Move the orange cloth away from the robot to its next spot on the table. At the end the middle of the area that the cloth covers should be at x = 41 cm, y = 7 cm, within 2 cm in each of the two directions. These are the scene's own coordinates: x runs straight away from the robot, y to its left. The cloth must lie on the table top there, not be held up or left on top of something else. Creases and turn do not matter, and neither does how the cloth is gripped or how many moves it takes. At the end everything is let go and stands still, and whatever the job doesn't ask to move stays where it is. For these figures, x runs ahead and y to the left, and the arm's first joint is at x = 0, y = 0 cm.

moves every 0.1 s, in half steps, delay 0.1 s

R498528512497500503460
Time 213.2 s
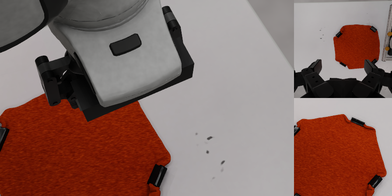C567 R490618306503600502409503459085e382536256

R496554522495500507460
R497596537496500505460
R500614542500500500460
R497624539501500498460
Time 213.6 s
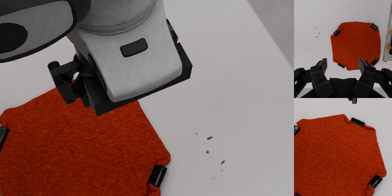C567 R489639313500600500409500458051e392532262

R495624537501500498460
R499622532500502500460
R501624528502502501462
R501626522503500499471
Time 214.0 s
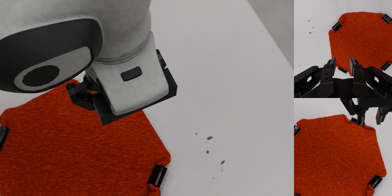C567 R488665318499600500409499459016e411530272

R501626520501500498479
R499616515500500500488
R505604510
R509578503
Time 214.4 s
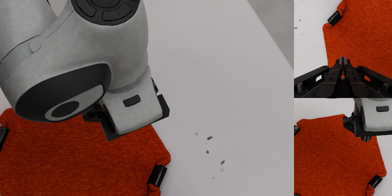C567 R488686321499600500409499459001e431532283

R506564502
R501542503
R501530503
R502514501
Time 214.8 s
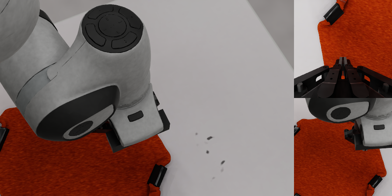C567 R488696321499600500409499459001e443536289

R502504501
hold
hold
R500506500
R500512500
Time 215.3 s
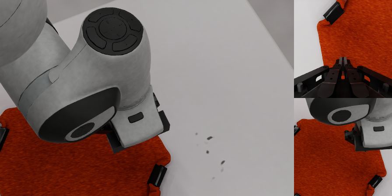C567 R488697321499600500409500459001e445538290

R502518501
R502518501
R502516501499500497499
R502514501
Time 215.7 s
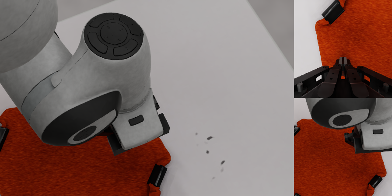C567 R488700321500600500409500459001e448539292

R500516500
R503514499
R503514499
R502516501
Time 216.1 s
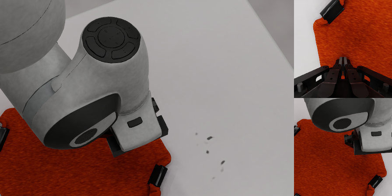C567 R488702321501600500409500459001e449540294

R500500500
hold
hold
hold
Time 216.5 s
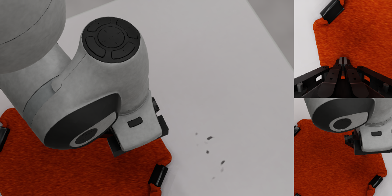C567 R489702321501600500409501459001e450541294

R514504507
R528506516
R554506532
R568506541
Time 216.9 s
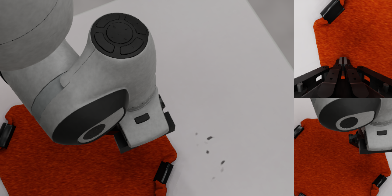C567 R496702325501600500409501459001e452543295

R576506544
R572508543
R568506541
R570506542
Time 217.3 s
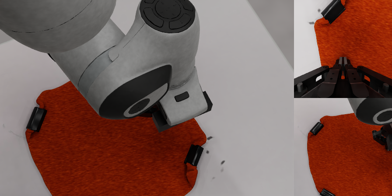C567 R511702334501600500409501459001e457547297

R563506537
R554506532
R534506523
R524506517
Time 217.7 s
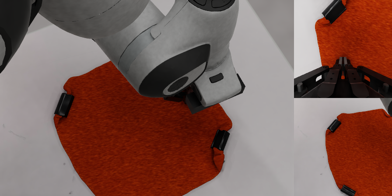C567 R521702340501600499409500459001e461550299

R510506508
R503506503
R499506502
R499506502
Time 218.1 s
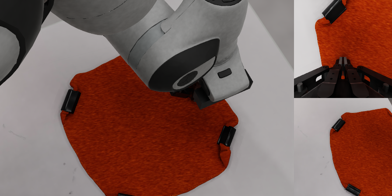C567 R522702340501600499409500459001e462551299

R499506502
R499504502
R499504502
R499504502
R499480502
R499456502504500501499
R498412499502500501540
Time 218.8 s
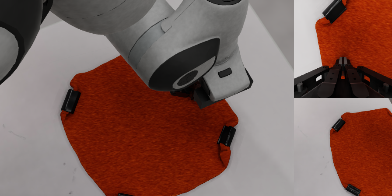C567 R522699341501600500409501459001e459548298

R498386495501500503540
R494388498499500502540
R496402501499500502540
R498434499500500500540
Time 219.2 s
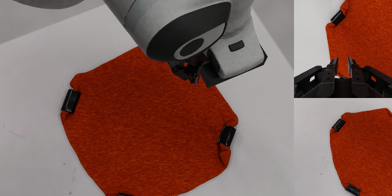C567 R522675340500600500409500459033e448539291

R498450499500500500540
R498476499502500501540
R498494499500500500540
R498502499500500500531
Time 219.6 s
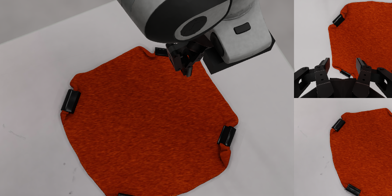C567 R522670340500600500409500459066e444536289

R499500502500500500523
R501498503500500500515
R501498503500500500507
hold
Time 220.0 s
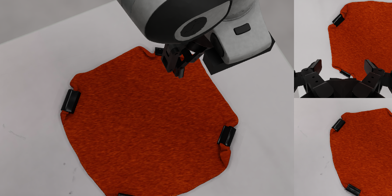C567 R522670341500600500409500459085e444537289

hold
hold
hold
hold
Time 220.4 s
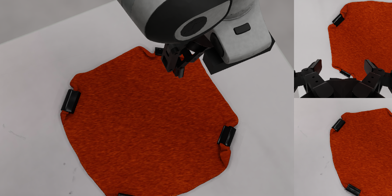C567 R522670341500600500409500459085e444537289

hold
hold
hold
hold
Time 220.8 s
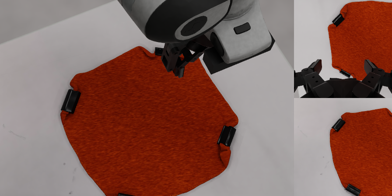C567 R522670341500600500409500459085e444537289

hold
hold
hold
hold
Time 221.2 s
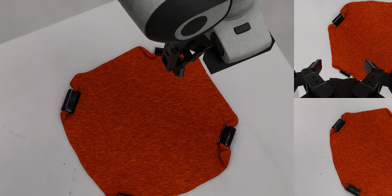C567 R522670341500600500409500459085e444537289

done
